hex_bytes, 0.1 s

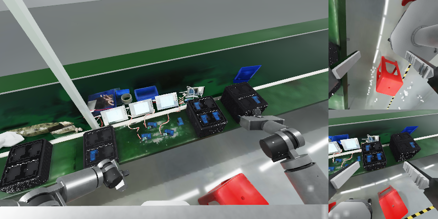R 416 642 466, 0 64 77, 100 -2 2, 78. L -242 967 249, 8 100 5, 52 0 -85, 78. Base. Camera 1069, -1 78 63, 100 1 0

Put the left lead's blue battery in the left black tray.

8008008008008008000158008008008008008000138388197E8
